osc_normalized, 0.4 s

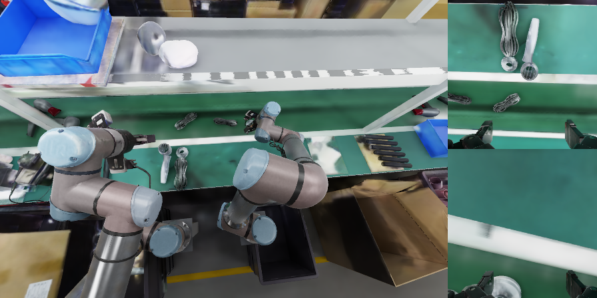R 574 -287 85, 18 6 -98, -24 97 2, 88. L 370 269 436, 50 -2 -87, -1 100 -3, 87. Camera 72 4 988, 39 -9 -92, -9 -99 6

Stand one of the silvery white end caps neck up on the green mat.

[0.241, -0.076, -0.058, -0.030, 0.111, 0.010, -1.00, 0.000, 0.000, 0.000, 0.000, 0.000, 0.000, -1.00]
